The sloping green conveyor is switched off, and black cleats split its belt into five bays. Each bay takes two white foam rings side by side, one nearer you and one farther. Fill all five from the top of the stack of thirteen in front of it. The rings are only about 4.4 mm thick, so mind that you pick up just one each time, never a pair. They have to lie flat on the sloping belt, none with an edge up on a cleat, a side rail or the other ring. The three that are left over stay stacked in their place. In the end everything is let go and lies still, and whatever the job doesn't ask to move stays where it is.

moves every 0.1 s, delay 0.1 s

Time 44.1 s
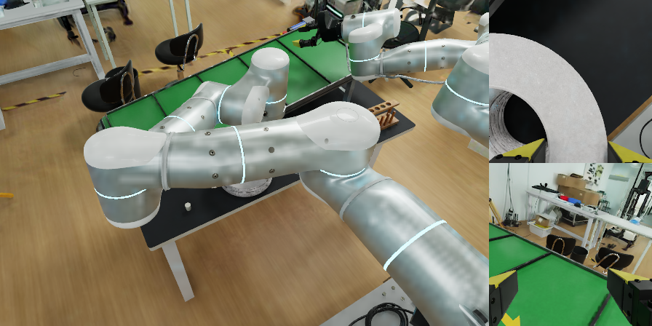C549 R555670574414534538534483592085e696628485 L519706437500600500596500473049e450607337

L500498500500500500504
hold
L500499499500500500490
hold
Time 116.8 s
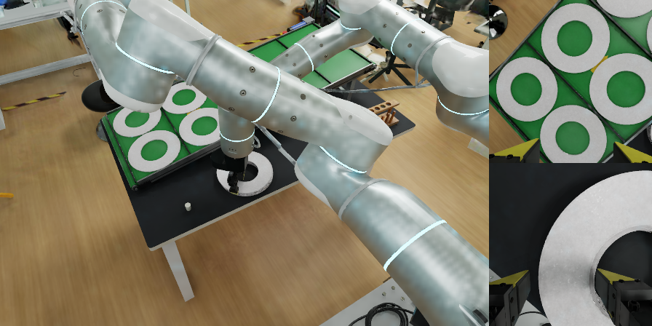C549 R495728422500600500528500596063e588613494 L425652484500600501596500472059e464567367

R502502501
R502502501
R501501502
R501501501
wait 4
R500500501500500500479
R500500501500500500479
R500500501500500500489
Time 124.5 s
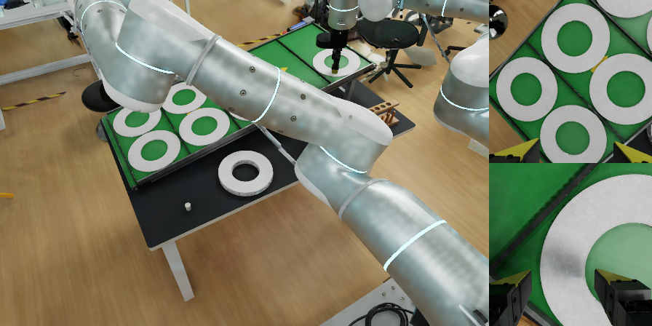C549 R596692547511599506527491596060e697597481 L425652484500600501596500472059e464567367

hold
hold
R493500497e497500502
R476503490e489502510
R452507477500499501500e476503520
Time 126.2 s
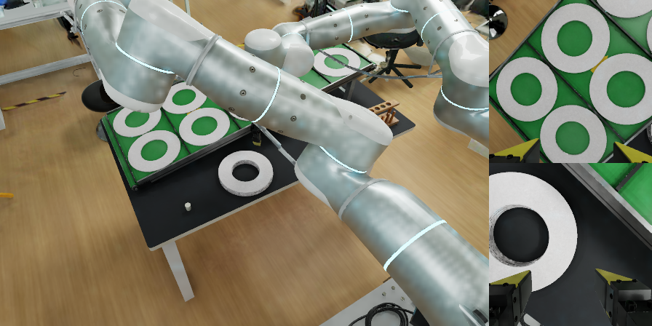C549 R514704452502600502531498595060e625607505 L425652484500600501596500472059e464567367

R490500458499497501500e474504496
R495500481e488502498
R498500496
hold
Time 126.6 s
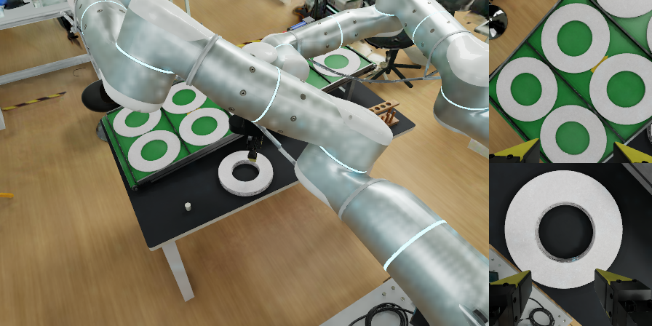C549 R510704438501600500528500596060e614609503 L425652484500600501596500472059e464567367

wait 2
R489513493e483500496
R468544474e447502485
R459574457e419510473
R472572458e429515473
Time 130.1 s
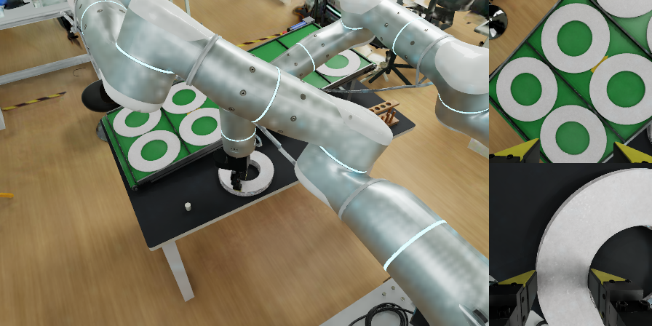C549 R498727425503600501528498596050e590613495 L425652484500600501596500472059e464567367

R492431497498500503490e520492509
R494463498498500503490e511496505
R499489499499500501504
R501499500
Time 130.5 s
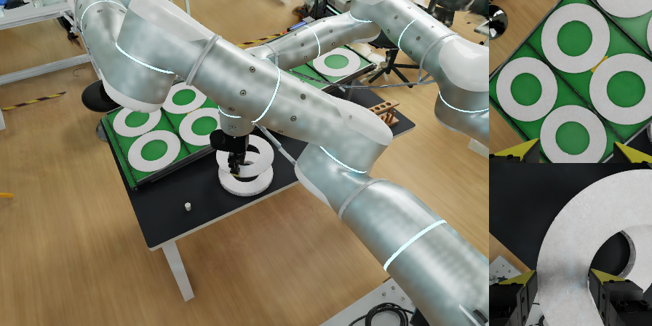C549 R496707424501600500528500596050e595610497 L425652484500600501596500472059e464567367

R501499499500500500490
hold
R499498504500500500504e502499501
R495498519501500501500e507498503
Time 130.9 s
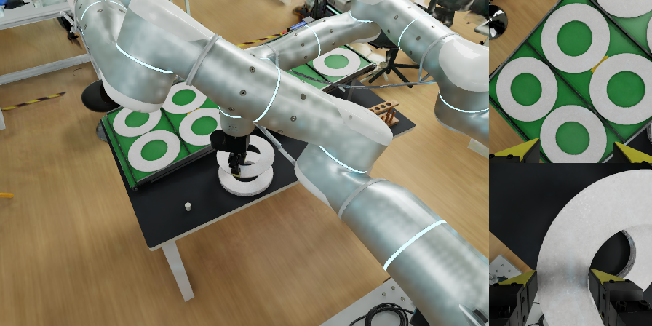C549 R496707424501600500528500596050e596610498 L425652484500600501596500472059e464567367

R490496540502500501490e513497505
R487495562503501500490e519495507
R487493582503502500504e524494508
R490491599504503500500e530493510
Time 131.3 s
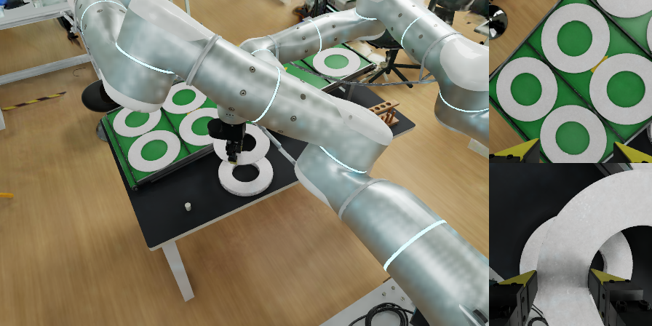C549 R493706440500600503525497597050e601609499 L425652484500600501596500472059e464567367

R498489614504504499490e535493510
R507487625504504499490e539494510
R519486634504504499504e543494509
R533485639503505498500e545494507
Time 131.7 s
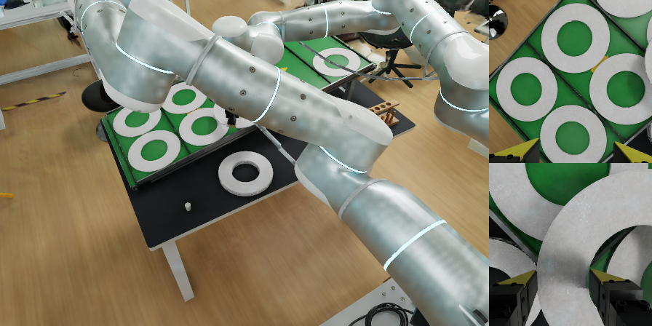C549 R493701483502600508523492597050e614607503 L425652484500600501596500472059e464567367

R548485639502505497490e546495506
R560485636501505498490e547496504
R572486629501506498504e547497502
R583488619500506497500e546499500
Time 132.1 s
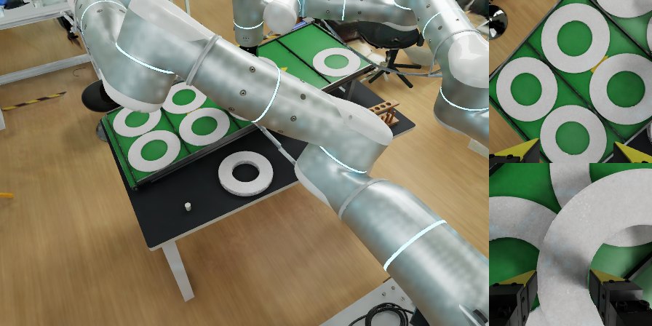C549 R512696535505599510522489597050e631605505 L425652484500600501596500472059e464567367

R588489606500505498490e543500499
R590491592499505498490e540500497
R588494577499505498504e536501496
R580496563499504499500e530501496
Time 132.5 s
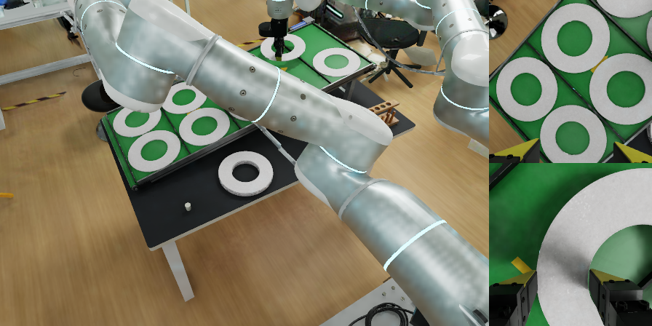C549 R545692574509599509524489597050e646605504 L425652484500600501596500472059e464567367

R568497547498503499500e525501496
R553498533498503499500e518502497
R531499519e510501498
R513500508e505500499
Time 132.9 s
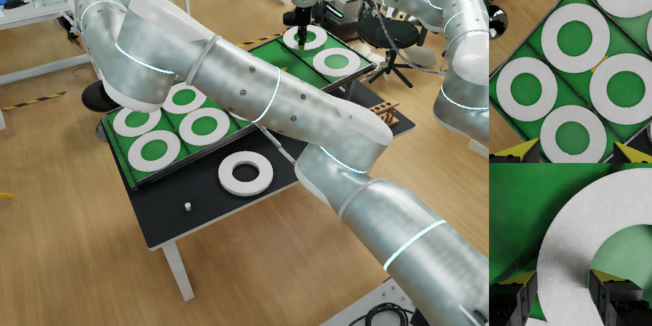C549 R569691591511599506526491596050e655605503 L425652484500600501596500472059e464567367

R502500501
hold
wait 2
R500504500
R501508500
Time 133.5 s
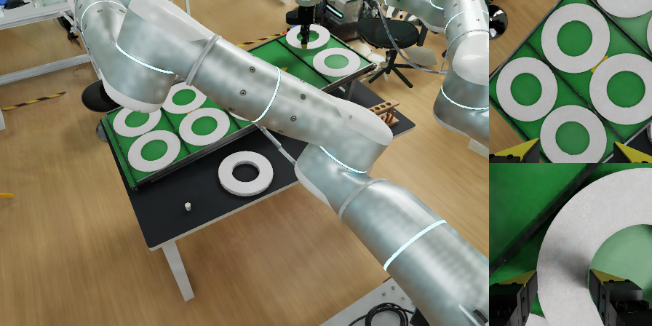C549 R571691592511599506527491596050e656606503 L425652484500600501596500472059e464567367

R502511499
R502510500
R501509500
R500507500
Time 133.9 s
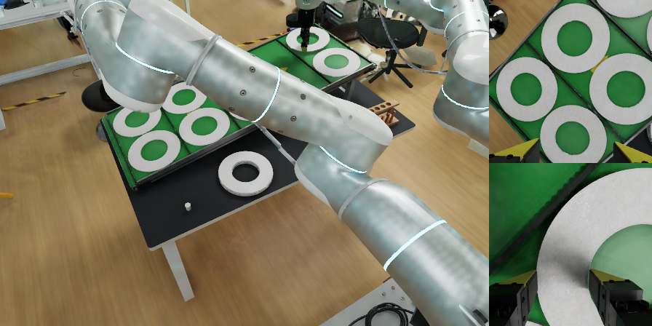C549 R571694592511599506526491596050e657607503 L425652484500600501596500472059e464567367

R501506501
R501505501
R501503501500500500514
R500501501500500500510
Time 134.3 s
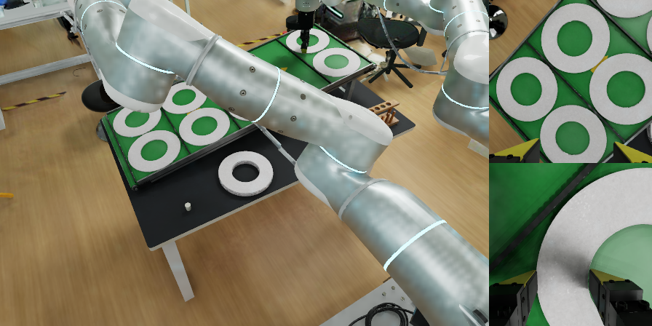C549 R571696592511599506526492596052e657608503 L425652484500600501596500472059e464567367

R500500501500500500505
hold
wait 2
R499495500
R499490499
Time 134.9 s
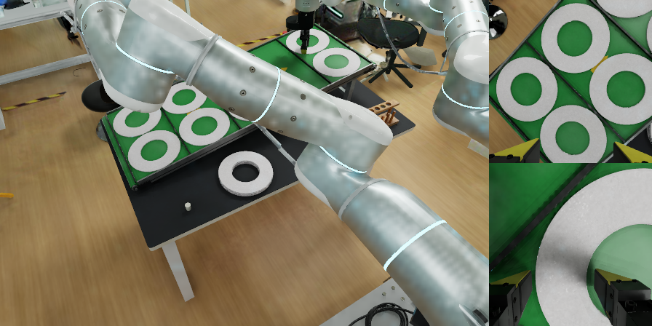C549 R571696592511599506526492596060e657608503 L425652484500600501596500472059e464567367

R498485499
R498484499
R499490500
R500496500
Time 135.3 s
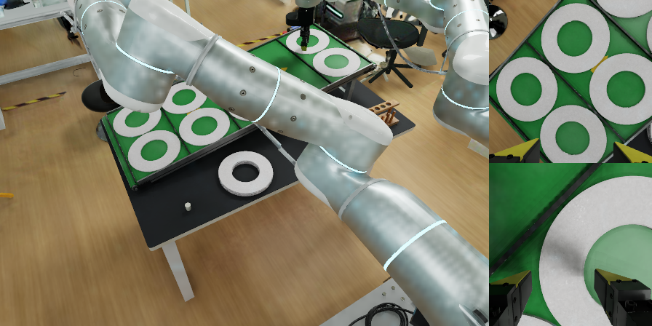C549 R571692592511599506526491596060e656606503 L425652484500600501596500472059e464567367

hold
hold
R495499496e500499500
R482501487e496499501
R462504472501500501500e490500502
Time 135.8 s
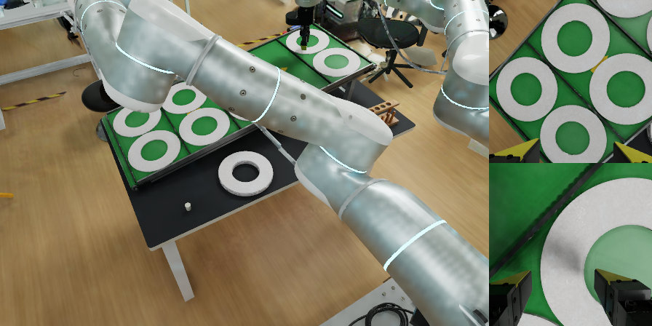C549 R570691591511599506527491596060e656606503 L425652484500600501596500472059e464567367

R442507454e485500503
R429510436501497501500e479501504
R421511420501496502500e475501504
R419513404501495502500e472501504
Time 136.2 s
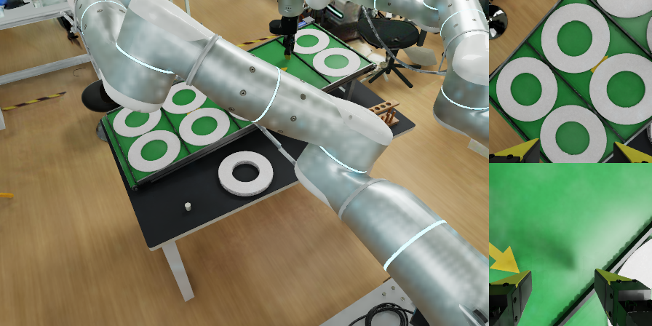C549 R548694573509599508530490595060e650606504 L425652484500600501596500472059e464567367

R422514390500496502500e469502503
R429515378499495502500e467503503
R439514370499495502500e466503502
R452513365498495502500e466502501
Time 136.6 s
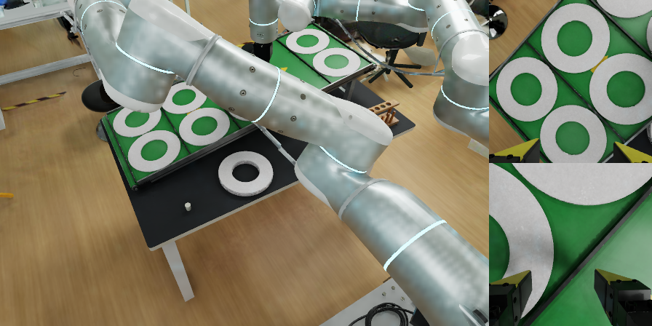C549 R519699531505600508531491595060e639607505 L425652484500600501596500472059e464567367

R466512364497495502500e467502500
R480510367497495502500e468503499
R493508375497495501500e471503498
R503506387497496501500e473503497
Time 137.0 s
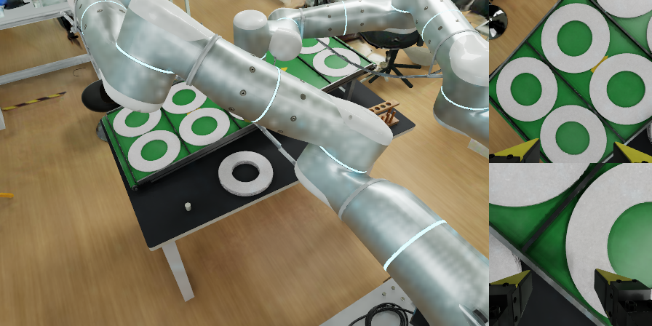C549 R507703480502600505531495595060e627608505 L425652484500600501596500472059e464567367

R509504403497496501500e477502497
R513503422497496500500e481502497
R512502443498497500500e486502498
R508501465e492501499
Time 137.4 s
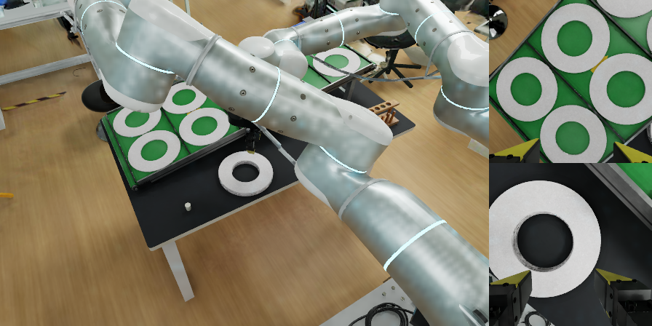C549 R510705445501600501529499596060e618609504 L425652484500600501596500472059e464567367

R504501485e497500499
R501500496
hold
hold
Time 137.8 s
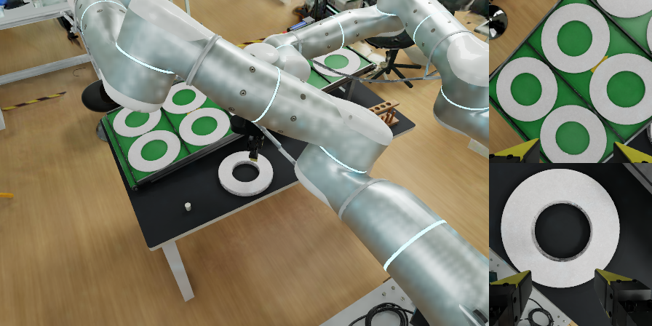C549 R511705439501600500528500596060e614609503 L425652484500600501596500472059e464567367

hold
R489512492e483499496
R466543472e444502485
R455573453e414511472
R469572454e425517472
R489540475e462512484
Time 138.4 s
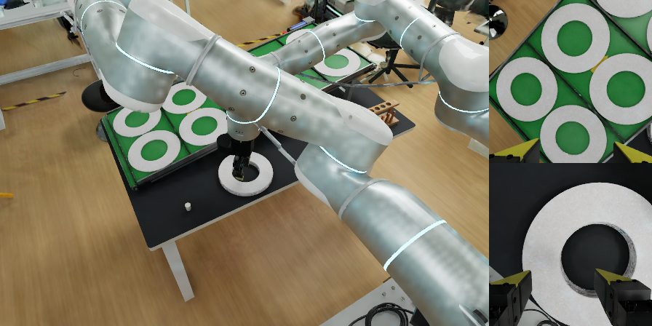C549 R498722428499600500529500596060e597610498 L425652484500600501596500472059e464567367

R496511493
R497500501
R498499501
hold
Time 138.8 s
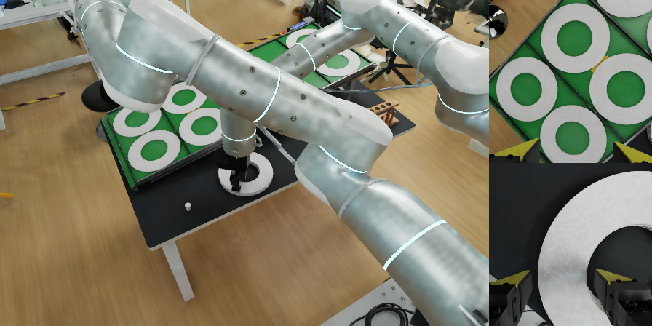C549 R497729424501600500528499596060e589613495 L425652484500600501596500472059e464567367

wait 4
R500502499
R500504499
R501505500
R502506501
R502505501
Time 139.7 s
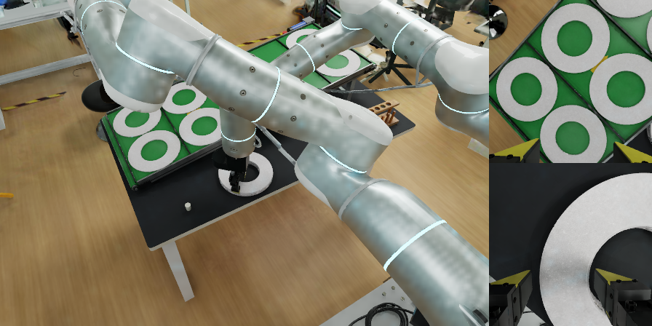C549 R496729424500600500528500596060e589613494 L425652484500600501596500472059e464567367

R502503500
R501502500
hold
R501502501
R501501501
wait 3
R501501500500500500483
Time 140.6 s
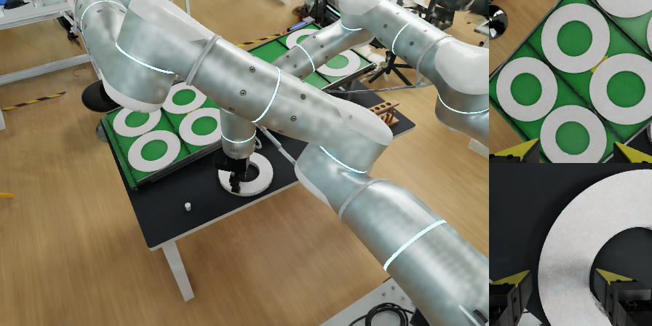C549 R496730424500600500528500596060e588613494 L425652484500600501596500472059e464567367

R501501500500500500483
R500500500500500500491
R500500500500500500493
R500500500500500500494
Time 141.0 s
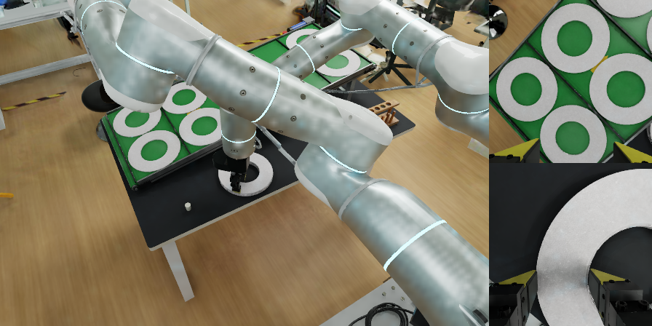C549 R496730424500600500528500596050e589613495 L425652484500600501596500472059e464567367

R500500500500500500494
R500500500500500500504
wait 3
R499485499e505498502
R498453498e514493507
R495424498e522490510
R491428497498500504500e521491509
R492460498498500504500e512496505
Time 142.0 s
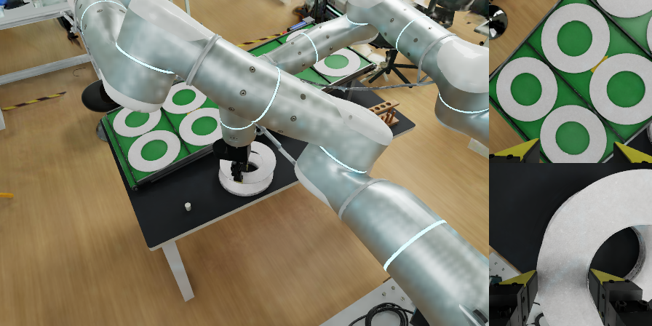C549 R498713424503600501528498596050e593611497 L425652484500600501596500472059e464567367

R499489500
hold
hold
hold
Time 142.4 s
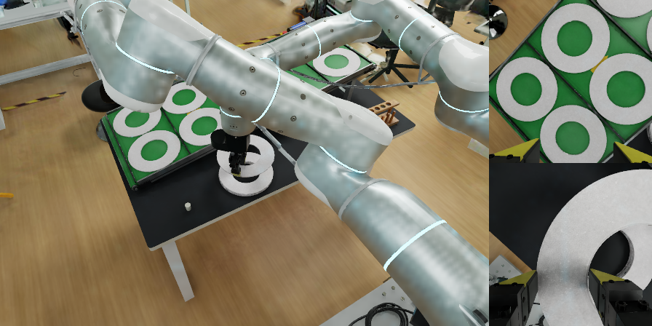C549 R497707424500600500528500596049e596610498 L425652484500600501596500472059e464567367

hold
R500499509e504499502
R504497534502500499500e518495507
R510494569504501499500e538490513
R519490601504502499500e558485516
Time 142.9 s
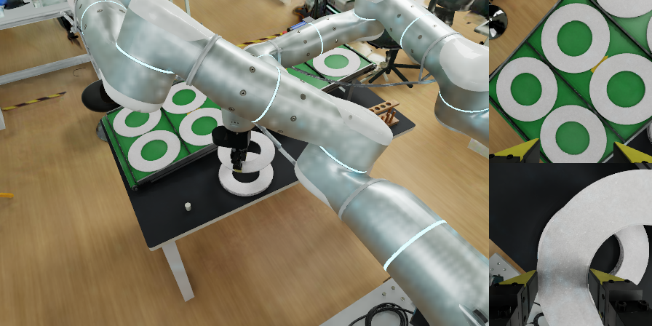C549 R498706432501600501525498597049e601609499 L425652484500600501596500472059e464567367

R533489624505503498500e575483516
R550487635505504497500e585483512
R565486632503505496500e590485505
R577487623502506496500e590487497
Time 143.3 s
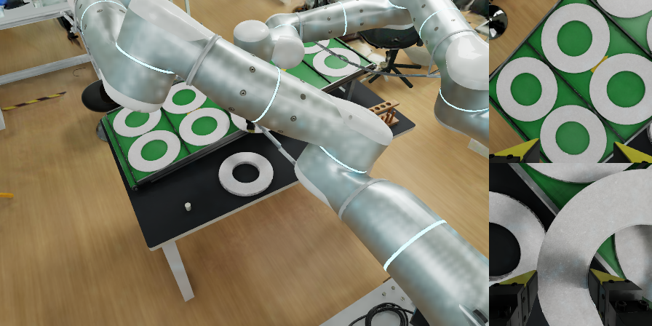C549 R513702477505600507522492597049e628603504 L425652484500600501596500472059e464567367

R581489607501505497500e584490491
R578492585500505497500e573493487
R565495561499505497500e556496487
R542497536499503499500e534498490
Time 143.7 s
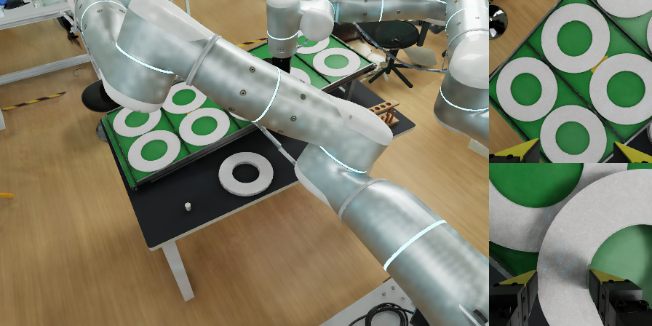C549 R542698514510599507525491596049e657600501 L425652484500600501596500472059e464567367

R518498516e516499495
R505500504
hold
hold
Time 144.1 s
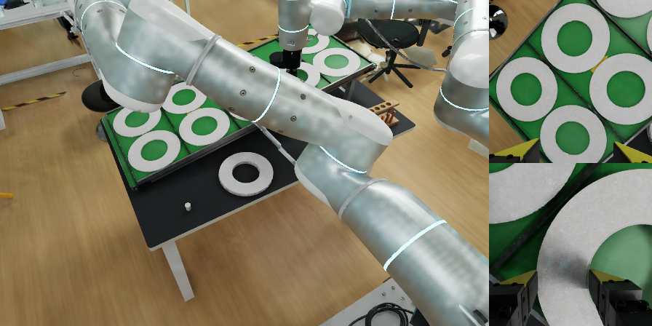C549 R549697521511599506527491596049e665599499 L425652484500600501596500472059e464567367

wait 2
R500504500
R501508499
R502510499
R501510500
R501509500
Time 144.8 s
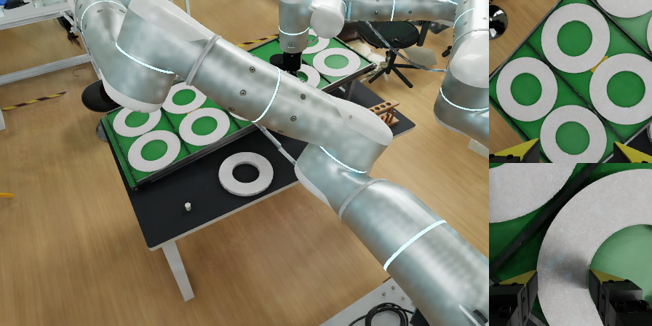C549 R550700521510599506526491596049e665600499 L425652484500600501596500472059e464567367

R501507501
R501505501
R500504501
R500503501501500500514
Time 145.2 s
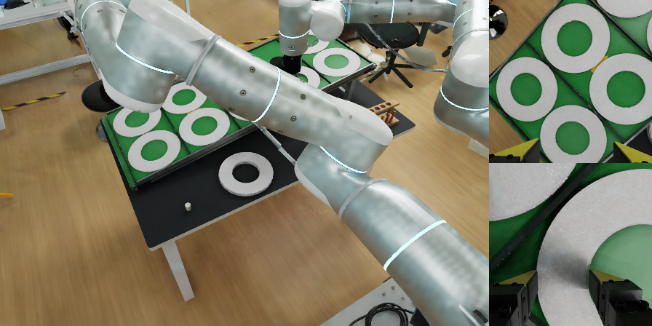C549 R550702521510599506526491596049e665601500 L425652484500600501596500472059e464567367

R500502501501500500511
R500501500500500500506
hold
hold
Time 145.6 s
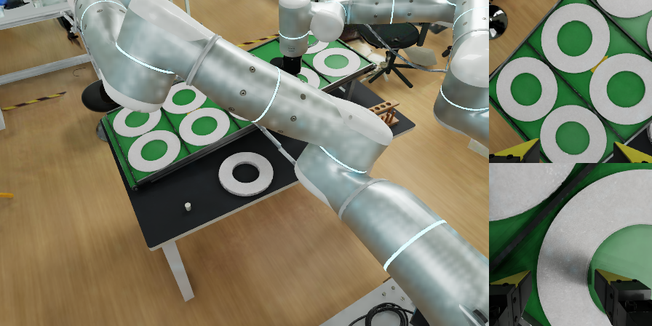C549 R550703521510599507526491596060e665601500 L425652484500600501596500472059e464567367

hold
R499494500
R498489500
R497485500
R498484500
R499489500
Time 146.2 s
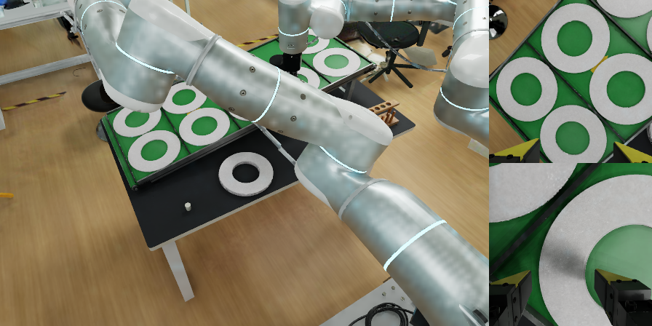C549 R550699521511599506526491596060e665600499 L425652484500600501596500472059e464567367

R499495500
hold
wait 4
R493501493e494500502
R474504472500500501500e479502507
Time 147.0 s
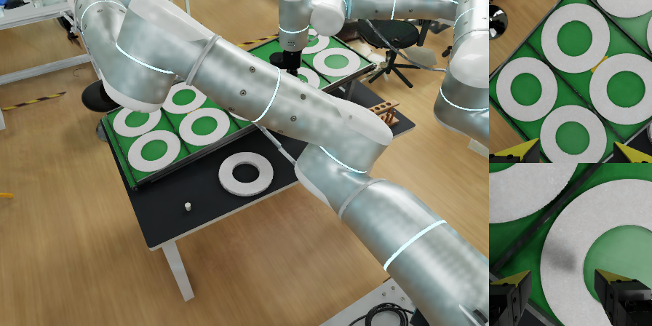C549 R549697520510599507527491596060e663599500 L425652484500600501596500472059e464567367

R450509441500500502500e459505512
R434513410499497504500e441508514
R430515387498495504500e430510512
R439515373497496504500e424512508
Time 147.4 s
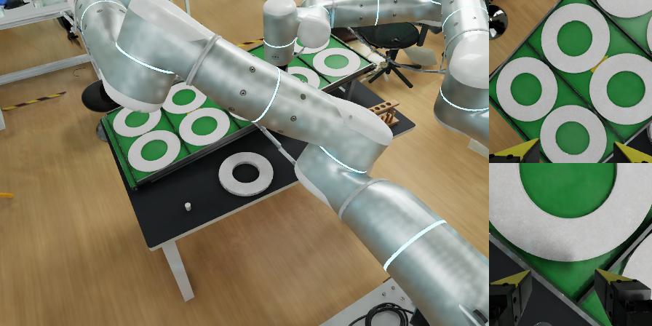C549 R530701497506600506531492595060e649601503 L425652484500600501596500472059e464567367

R450514370497495504500e425513503
R467511379496495503500e432512498
R480508401496495502500e445510495
R491505437498496501500e465507496
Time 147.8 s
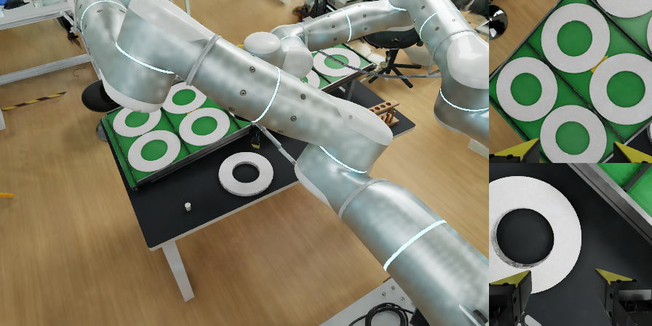C549 R513705451501600502531498595060e624605504 L425652484500600501596500472059e464567367

R496502472e484503498
R498500493
hold
hold
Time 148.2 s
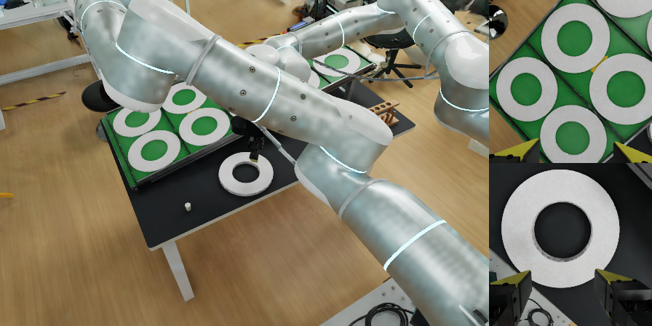C549 R512706439501600500528500596060e614607503 L425652484500600501596500472059e464567367

hold
R488513492e482501496
R466543472e443506485
R456573453e415516473
R469571453e425522472
R487538473e462515484
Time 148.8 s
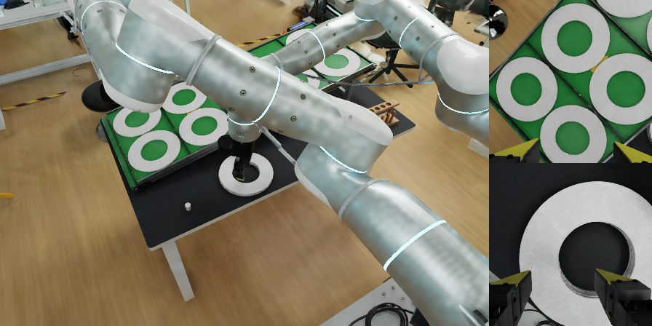C549 R499724428499600500529500596060e597609498 L425652484500600501596500472059e464567367

R495510491
R497500501
hold
hold
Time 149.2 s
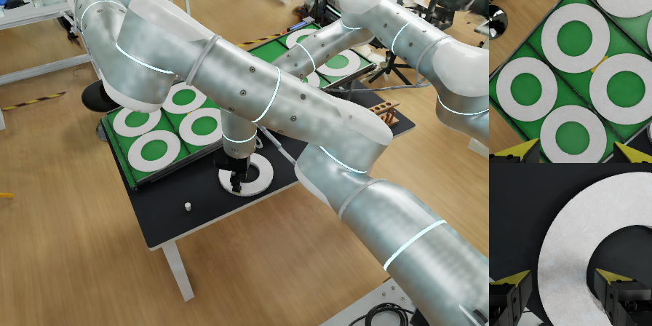C549 R497730424501600501528499596060e589612494 L425652484500600501596500472059e464567367

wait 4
R501502500
R501503500
R501505500
R501506500
R501505500
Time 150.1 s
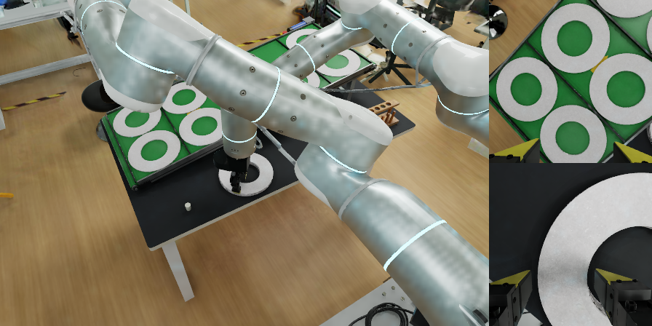C549 R497731424500600500528500596060e588613494 L425652484500600501596500472059e464567367

R501503500
hold
hold
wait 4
R500500500500500500483
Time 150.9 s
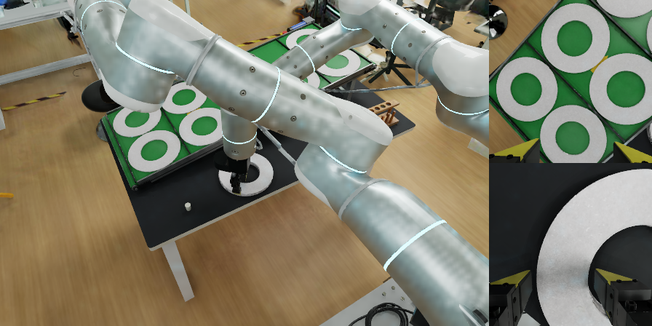C549 R497731424500600500528499596060e588613494 L425652484500600501596500472059e464567367

R500500500500500500483
R500500500500500500491
R500500500500500500493
R500500500500500500494
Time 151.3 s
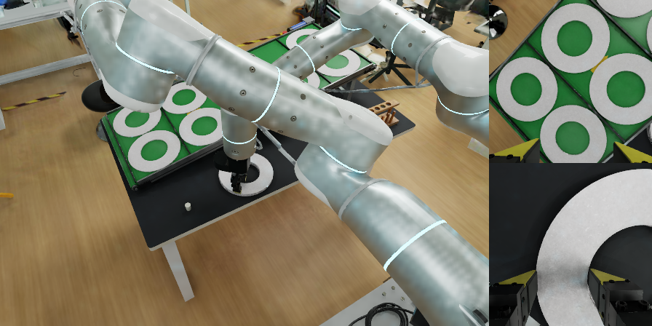C549 R497732424500600500528499596050e589612494 L425652484500600501596500472059e464567367

R500500500500500500494
R500500500500500500504
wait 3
R499485499e505497502
R498451498e515492507
R495420498e524487511
R492424497498501504500e523489510
R494458499498500503500e513494506
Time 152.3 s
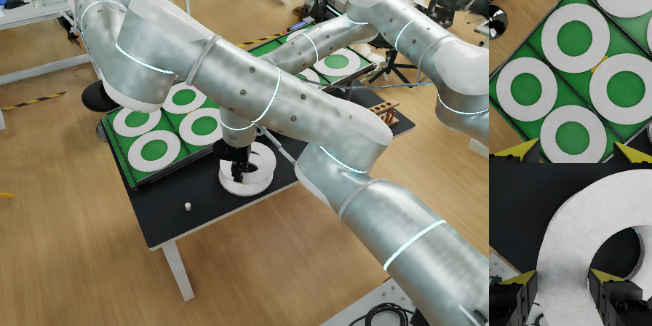C549 R498714424502600501528498596050e593610496 L425652484500600501596500472059e464567367

R499488500
hold
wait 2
R499499505e502499501
R493498519501500500500e505499502
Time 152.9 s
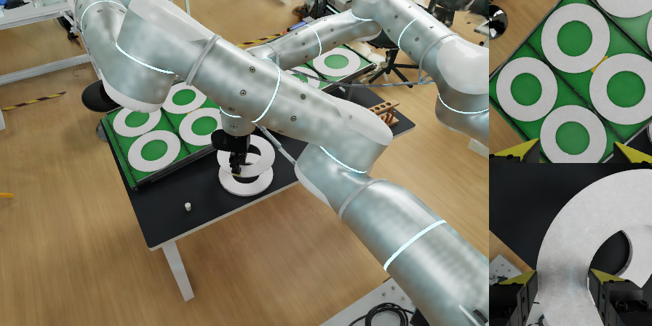C549 R497707424501600500528500596050e596609498 L425652484500600501596500472059e464567367

R486497541502501500500e509498504
R481496563503501501500e514496505
R481495583504502500500e519495507
R483493599504503499500e522496507
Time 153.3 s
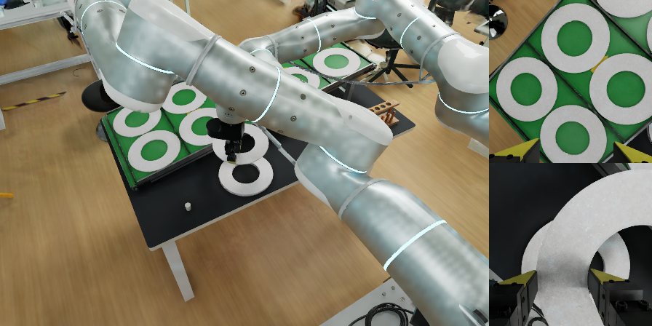C549 R492706441501600503525497597050e599608499 L425652484500600501596500472059e464567367

R488491612504503499500e524496508
R497491623503504499500e527496508
R509491630503505498500e529497508
R522490632502505497500e529498507
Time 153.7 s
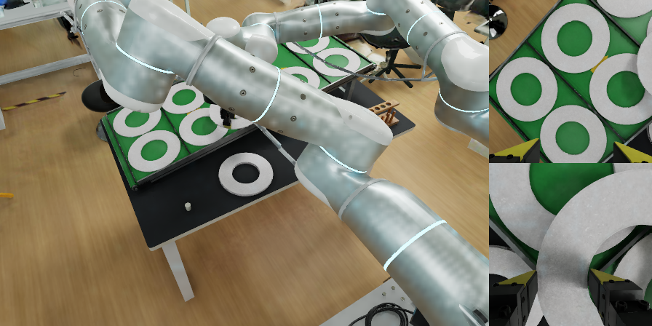C549 R489702483503600507523492597050e608607502 L425652484500600501596500472059e464567367

R532490628502505497500e529499506
R542491622501505497500e529500506
R549493612500504497500e527501505
R553495600499505498500e526501504
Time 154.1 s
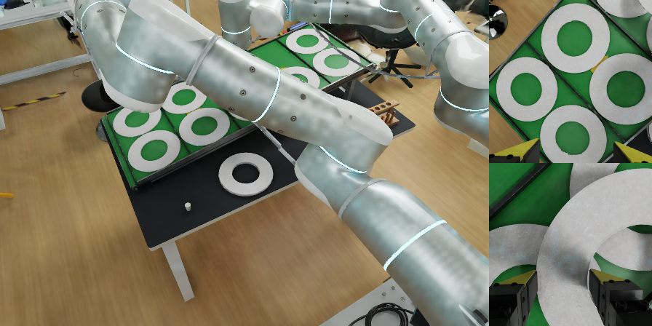C549 R501699530507599508523490597050e619606504 L425652484500600501596500472059e464567367

R553497584499505498500e523502503
R548498566499504498500e519502502
R537499547e514501501
R523499528e508501501
